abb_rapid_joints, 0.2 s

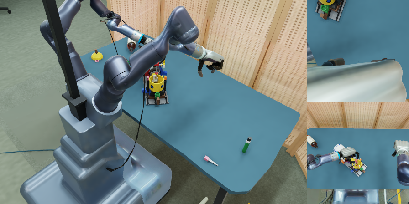R joints 79 -40 21 -112 49 62 -79, 462 -280 287, 5 17 -98, 96 -29 0, 55, tips -13 84 129, -27 129 150, -30 77 98, -43 78 81, -58 81 72. L joints -78 -64 0 -85 98 36 -58, 404 1 230, -47 -59 -65, 78 -62 0, 25, tips -3 91 117, 15 113 147, 17 78 90, 32 83 76, 51 85 69. Camera -399 -758 994, 52 50 -69, 70 -71 1
T_ROB_R: MoveAbsJ [79.3,-39.8,21.3,-112.4,49.5,62.2,-78.8], vmax, fine, tool0;
T_ROB_R: g_MoveTo 55.1;
T_ROB_R: Set_thumb [-12.7,83.9,129.3];
T_ROB_R: Set_index [-26.6,129.2,149.7];
T_ROB_R: Set_middle [-29.7,76.6,97.7];
T_ROB_R: Set_ring [-42.8,78.3,81.2];
T_ROB_R: Set_little [-58.4,81.0,72.2];
T_ROB_L: MoveAbsJ [-78.1,-64.1,0.2,-84.8,98.4,36.2,-57.8], vmax, fine, tool0;
T_ROB_L: g_MoveTo 25.2;
T_ROB_L: Set_thumb [-3.0,91.4,116.5];
T_ROB_L: Set_index [15.5,112.7,146.6];
T_ROB_L: Set_middle [16.8,78.2,90.4];
T_ROB_L: Set_ring [31.8,83.3,75.8];
T_ROB_L: Set_little [50.5,85.5,68.5];

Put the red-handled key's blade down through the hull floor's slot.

T_ROB_R: g_MoveTo 59.6;
T_ROB_R: Set_thumb [-12.6,84.8,128.4];
T_ROB_R: Set_index [-26.7,128.8,149.7];
T_ROB_R: Set_ring [-42.9,78.2,81.4];
T_ROB_L: MoveAbsJ [-77.4,-66.6,0.2,-82.9,98.4,36.7,-57.9], vmax, fine, tool0;
T_ROB_L: g_MoveTo 0.0;
T_ROB_L: Set_thumb [-2.9,91.4,116.6];
T_ROB_L: Set_index [15.5,112.6,146.6];
